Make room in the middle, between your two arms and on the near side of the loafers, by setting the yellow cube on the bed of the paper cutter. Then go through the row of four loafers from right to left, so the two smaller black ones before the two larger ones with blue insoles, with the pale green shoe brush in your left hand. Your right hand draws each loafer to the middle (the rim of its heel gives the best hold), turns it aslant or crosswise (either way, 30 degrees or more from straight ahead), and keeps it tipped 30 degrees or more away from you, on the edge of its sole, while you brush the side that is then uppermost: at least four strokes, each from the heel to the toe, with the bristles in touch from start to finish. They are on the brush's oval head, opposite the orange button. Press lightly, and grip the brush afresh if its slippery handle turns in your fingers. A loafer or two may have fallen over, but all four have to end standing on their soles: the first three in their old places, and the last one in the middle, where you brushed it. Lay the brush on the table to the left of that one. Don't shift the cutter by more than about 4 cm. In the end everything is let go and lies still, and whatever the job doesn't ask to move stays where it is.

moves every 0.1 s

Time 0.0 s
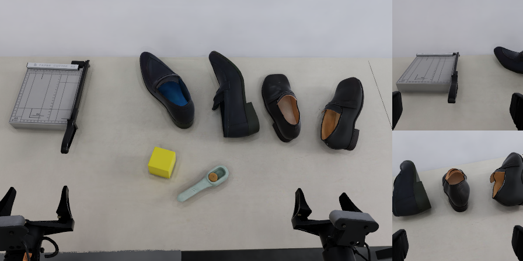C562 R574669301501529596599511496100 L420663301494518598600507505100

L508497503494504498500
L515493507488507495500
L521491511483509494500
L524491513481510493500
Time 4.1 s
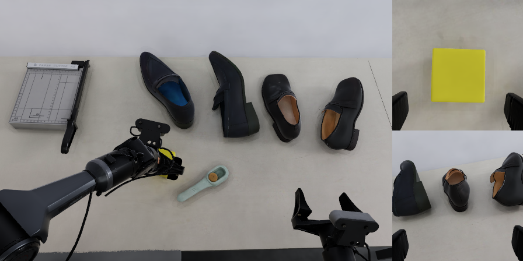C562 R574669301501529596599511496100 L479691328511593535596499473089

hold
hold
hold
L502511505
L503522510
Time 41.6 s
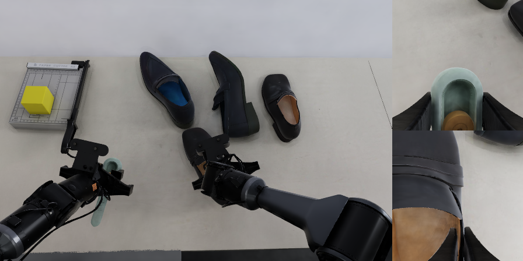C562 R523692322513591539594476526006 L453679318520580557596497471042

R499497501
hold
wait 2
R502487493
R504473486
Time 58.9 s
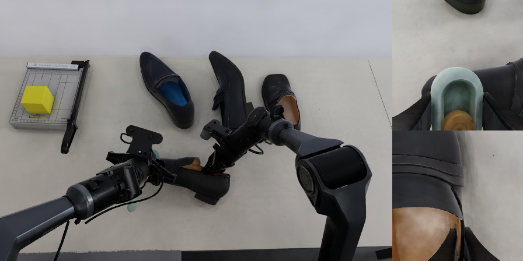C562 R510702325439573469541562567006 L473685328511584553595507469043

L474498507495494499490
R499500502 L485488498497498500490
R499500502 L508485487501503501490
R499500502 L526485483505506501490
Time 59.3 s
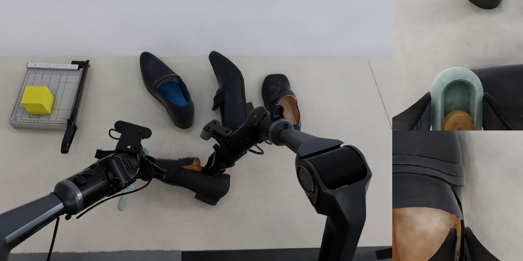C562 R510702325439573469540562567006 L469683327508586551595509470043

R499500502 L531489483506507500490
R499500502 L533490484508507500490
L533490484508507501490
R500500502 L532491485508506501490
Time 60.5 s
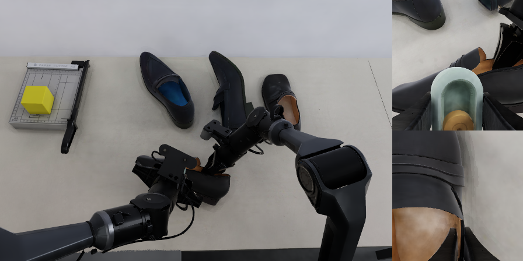C562 R510702325439573469540562567006 L491678316514577562588519456043

L507499496502501501490
L507499496
L506499497501502500490
L503500499
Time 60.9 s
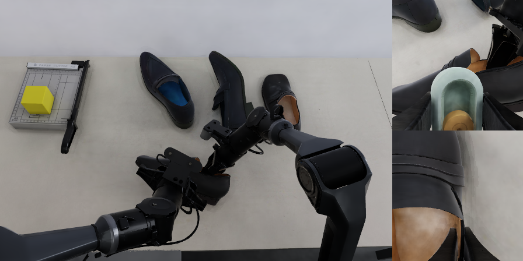C562 R510702325439573469540562567006 L493678315515576563587520455043

hold
hold
hold
L514504493503501504490
L527507487507503507490
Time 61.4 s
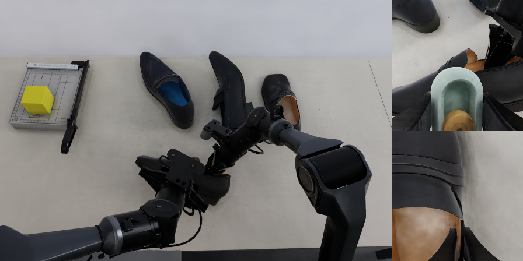C562 R510702325439573469540562567006 L496678314514576564586523454043

L529507486508503508490
L530506487509502508490
L531506487509501509490
L527505488508501509490
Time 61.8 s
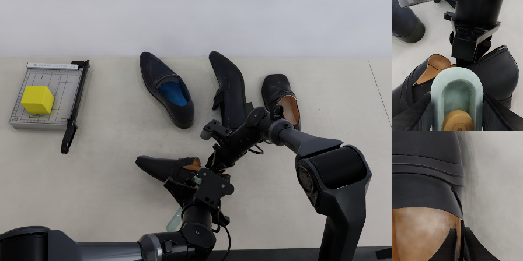C562 R510702325439573469540562567006 L506681310510571569582534453043

L527511492508502510490
L528517496508502511490
L523516499506502509490
L510514504503501506490
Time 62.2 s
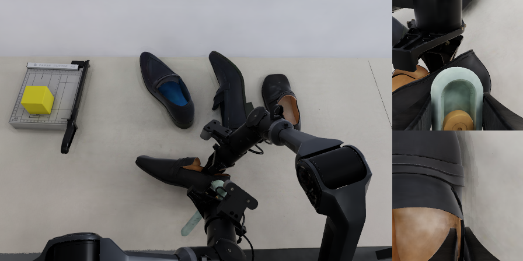C562 R510702325439573469540562567006 L517687308505567574576545454043

L499511509
L484499512500499497490
L473489513498498493490
L463487518496497489490
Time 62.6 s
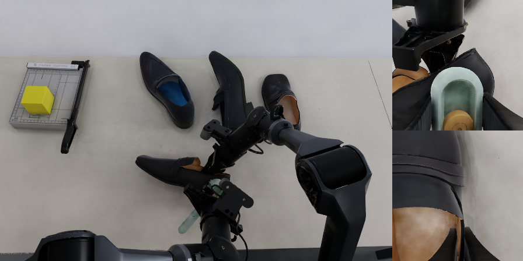C562 R510702325439573469540562568006 L514687309509567573577542452043

L459487521494497487490
L458494522492496488490
L459499522490496491490
L456502521488494494490
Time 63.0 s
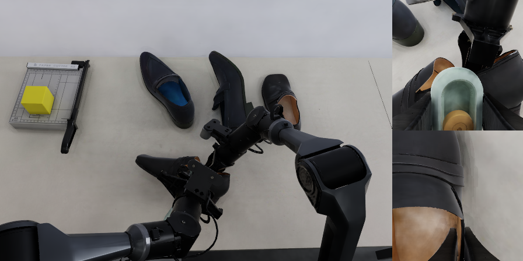C562 R510702326439573470540561568006 L502683316517571568584526452043

R500500498 L455504518487494497490
L457506513486493498490
R500500498 L459506509486493498490
R500500498 L459507509487492498490
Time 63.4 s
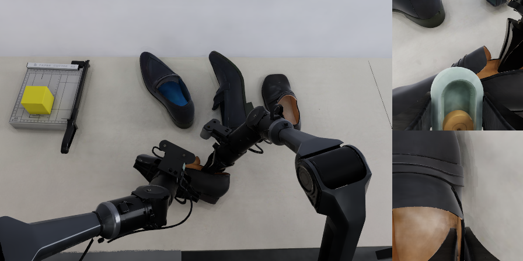C562 R510702326439573470540561568006 L489684321514580559588516456042

R500500498 L458507511488491498490
R500500498 L460507513491491498490
L461507515492491498490
L464507516493491497490
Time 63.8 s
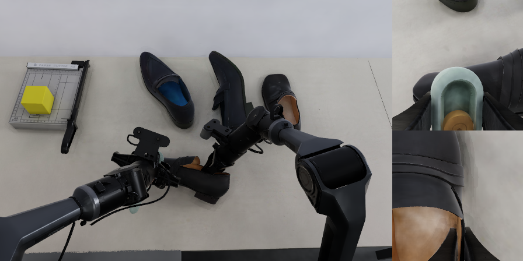C562 R510702326439573470540561568006 L476685326510585552593510466042

L465507518493491497490
L475497508495494498490
L486487498497498500490
L508483488501503501490
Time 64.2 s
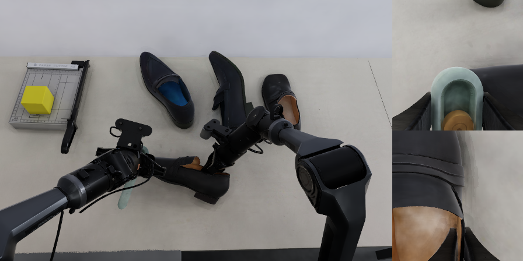C562 R510701326439573470540561568006 L468684328507587548595509471042

L525483483505506501490
L535485479507508500490
L526489486505506499490
L526492487506505501490
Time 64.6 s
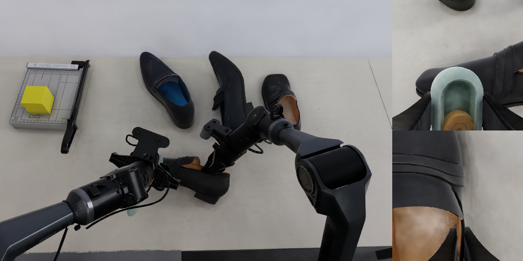C562 R510702326439573470540561568006 L478681323510585552592512463042

L530495485507506502490
L536498482508507503490
L525500488506505502490
L525500489508504503490
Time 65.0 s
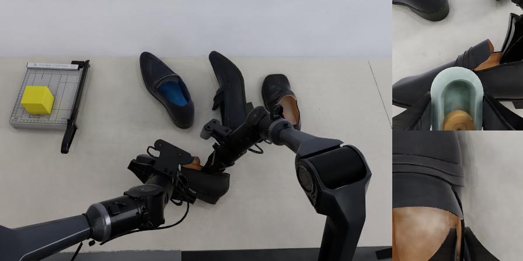C562 R510702325439573470540561568006 L488680318513581557588517456042

L529499488510505503490
L535498486512506503490
L538500485512505505490
L537503484511503507490
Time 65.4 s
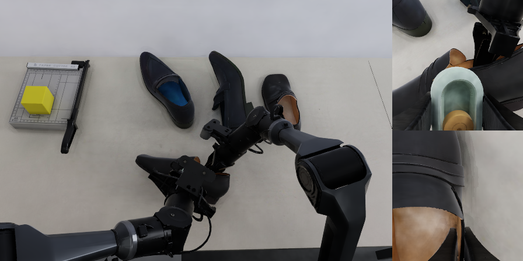C562 R510702325439573470540561568006 L501681313513574566583528452042

L536505484511502509490
L522503489507501507490
L521507493507501508490
L525512495507501510490
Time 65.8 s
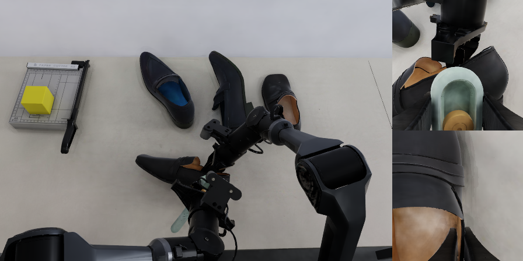C562 R510702325439573470540561568006 L511683309509569572579539453042

L530516494508501512490
L518516499505501508490
L504514506502500504490
L484500512499498498490
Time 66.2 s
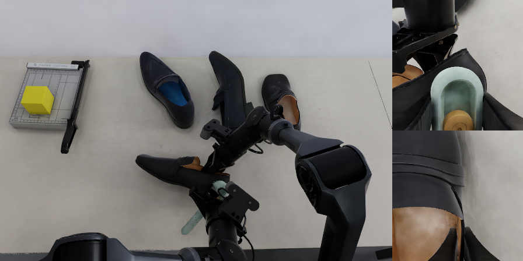C562 R510702325439573470540561568006 L517689308505566575574547453042

L472488514498497493490
L463486517496497489490
L459487521495497487490
L459494522492497488490
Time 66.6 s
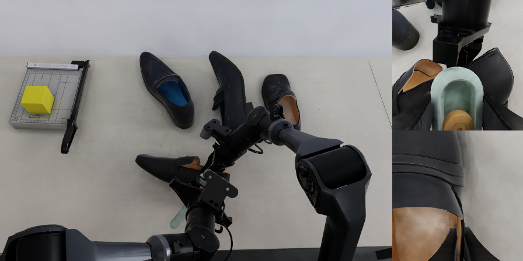C562 R510702326439573470541561568006 L508684312514569571580534451043

L459499522490496491490
L456502521488494494490
L453504519487492497490
L454506514486492499490
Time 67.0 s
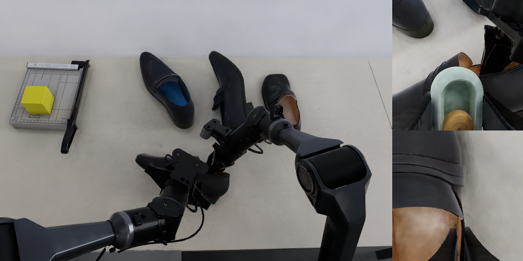C562 R510702326439573470541561568006 L497683319517574565585522453043

L456507510486492499490
L458507510487492498490
L458507511489492498490
L459508513491491498490
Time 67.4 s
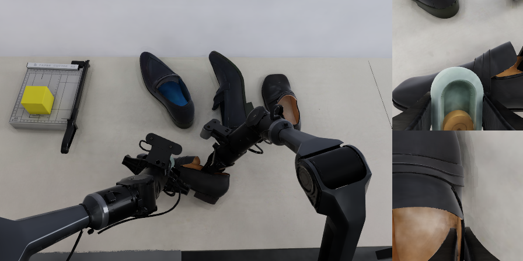C562 R510702326439573470541562567006 L482684324513582555591513460042

L461508514492491498490
L463508516493491497490
L463508518493491498490
L473498508494494499490
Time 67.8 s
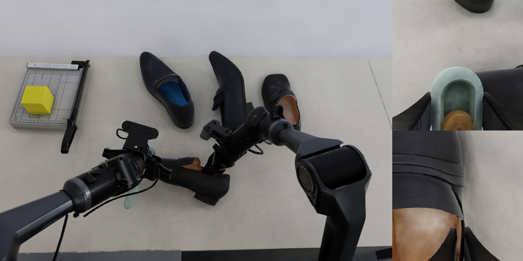C562 R510702325439573469540562567006 L470685329509586551595508470043

R500500502 L484487498496497501490
R500500502 L482485486500499497490
R500500502 L478486482503500493490
R500500502 L475492480504500492490
